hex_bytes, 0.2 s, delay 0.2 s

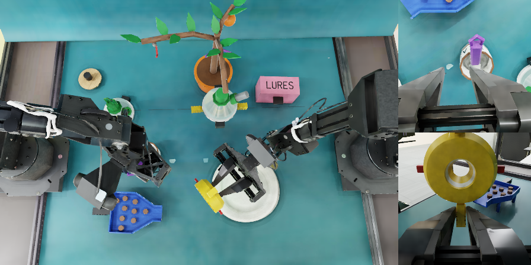R 34 687 37, -79 -1 -62, -62 0 79, 12. L -131 654 95, -3 99 -13, -84 5 55, 30. Camera 796, 0 97 26, 100 0 0

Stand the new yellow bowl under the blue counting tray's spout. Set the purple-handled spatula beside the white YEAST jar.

800800800800800800FFF80D6D578C82156C8B487A
